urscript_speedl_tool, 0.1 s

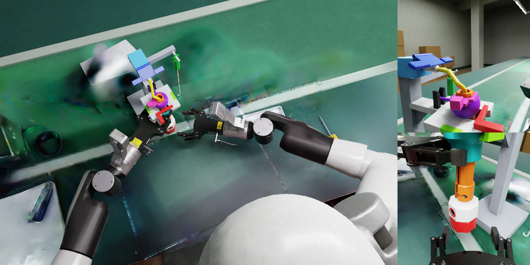R -47 962 357, -95 23 20, 20 0 98, 68. L -109 856 357, 54 0 84, 84 0 -54, 41. Camera 1059, 0 95 32, 100 0 0

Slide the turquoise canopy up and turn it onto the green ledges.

speedl(in_tool([0.000, 0.000, 0.000, 0.00, 0.00, 0.00]), a=5) # right
rq_move(2) # right
speedl(in_tool([-0.003, -0.004, -0.005, -0.67, -0.03, 0.04]), a=5) # left
rq_move(255) # left
